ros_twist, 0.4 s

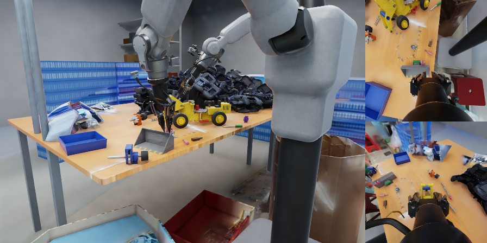R 567 14 144, 32 47 -82, 83 -55 0, 71. L 332 316 80, 6 -23 -97, -99 -14 -3, 21. Camera -249 853 295, 67 -71 -23, -73 -68 0

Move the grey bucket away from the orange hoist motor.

right_twist: {linear: {x: 0.000, y: 0.000, z: -0.001}, angular: {x: 0.00, y: 0.00, z: 0.00}}
right_gripper: {position: 0.071}
left_twist: {linear: {x: -0.003, y: -0.005, z: -0.033}, angular: {x: 0.00, y: 0.02, z: 0.00}}
left_gripper: {position: 0.021}
